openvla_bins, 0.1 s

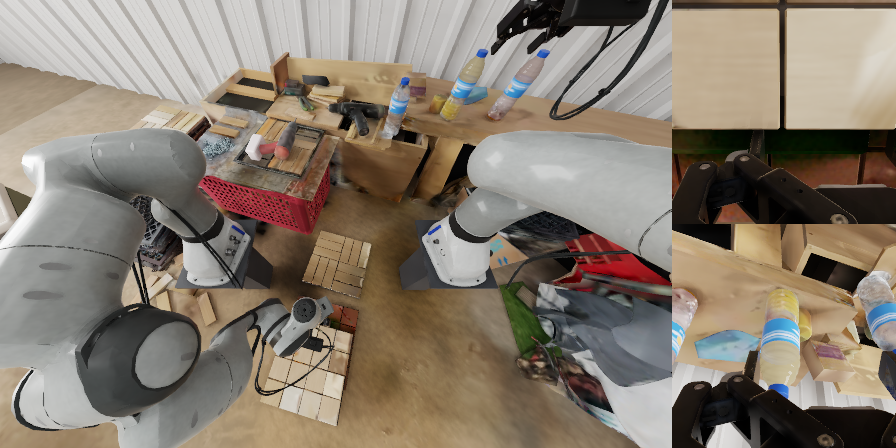R 438 -435 474, -1 2 100, -100 1 -1, 88. L -97 432 845, -2 52 85, -97 -21 11, 88. Camera 987, 0 -48 -88

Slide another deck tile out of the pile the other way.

128 128 128 128 128 128 255 126 134 125 127 127 126 255
